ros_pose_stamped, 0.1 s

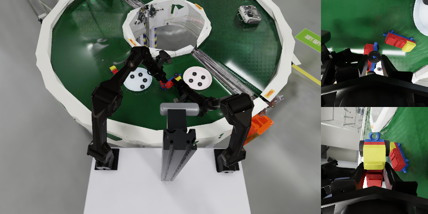R 406 -37 106, 73 66 -20, 1 -31 -95, 31. L 397 20 137, 11 -43 -90, 81 57 -17, 27. Camera -191 30 936, 47 0 -88, 3 -100 1
right_pose: {position: {x: 0.4057, y: -0.0370, z: 0.1055}, orientation: {x: -0.742, y: 0.227, z: -0.324, w: 0.541}}
right_gripper: {position: 0.0311}
left_pose: {position: {x: 0.3972, y: 0.0202, z: 0.1371}, orientation: {x: 0.434, y: 0.872, z: -0.170, w: 0.149}}
left_gripper: {position: 0.0268}

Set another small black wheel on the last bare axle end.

right_pose: {position: {x: 0.4037, y: -0.0343, z: 0.1054}, orientation: {x: -0.744, y: 0.222, z: -0.320, w: 0.543}}
right_gripper: {position: 0.0148}
left_pose: {position: {x: 0.4001, y: 0.0194, z: 0.1380}, orientation: {x: 0.434, y: 0.870, z: -0.168, w: 0.162}}
left_gripper: {position: 0.0155}
